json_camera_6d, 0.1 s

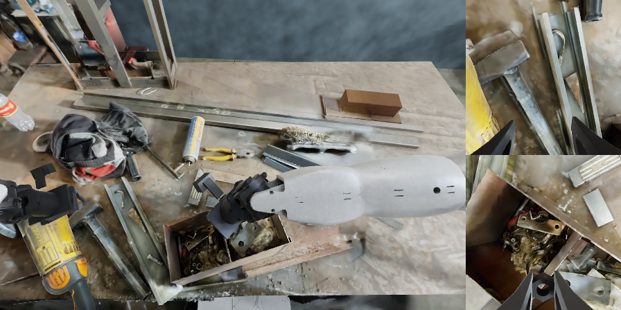R -39 162 584, -40 41 82, 61 -54 57, 18. L -441 144 641, 6 27 96, 92 -38 5, 50. Base. Head 0 58. Camera 807, 0 -53 -85
{"right": {"position": [-0.039, 0.162, 0.584], "rotation": [-0.678, -0.734, 0.033, 0.615, -0.542, 0.573], "gripper": 0.018}, "left": {"position": [-0.441, 0.144, 0.641], "rotation": [-0.379, -0.884, 0.273, 0.924, -0.380, 0.052], "gripper": 0.050}, "base": [0.000, 0.000, 0.000], "head": [0.000, 1.017]}

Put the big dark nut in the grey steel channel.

{"right": {"position": [-0.054, 0.161, 0.589], "rotation": [-0.697, -0.717, 0.025, 0.598, -0.561, 0.572], "gripper": 0.000}, "left": {"position": [-0.442, 0.143, 0.641], "rotation": [-0.379, -0.884, 0.273, 0.924, -0.380, 0.052], "gripper": 0.050}, "base": [0.000, 0.000, -0.001], "head": [0.000, 1.019]}
